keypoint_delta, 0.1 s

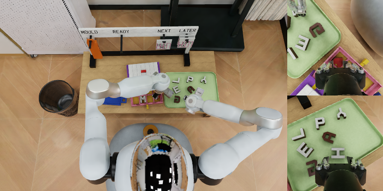R 315 1341 375, 17 94 30, 87 0 -49, 62. L 86 1333 402, 0 100 2, -65 1 -76, 33. Camera 1584, -1 96 29, 100 1 0

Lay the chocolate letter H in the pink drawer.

R500503499495500503503500499 L501504500508501508494501491
